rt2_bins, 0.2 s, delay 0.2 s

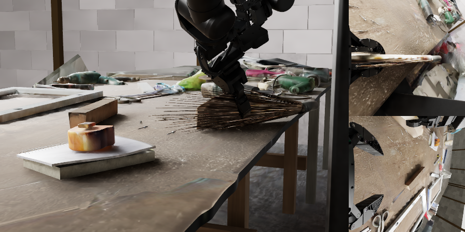R 225 -377 175, 55 61 -57, 81 -57 17, 101. L 97 -36 45, -19 -64 -74, -69 63 -37, 19. Camera -23 1308 243, 21 -96 -16, -98 -21 0

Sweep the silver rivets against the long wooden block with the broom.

0 128 128 128 128 128 128 12 136 121 128 128 128 128 255
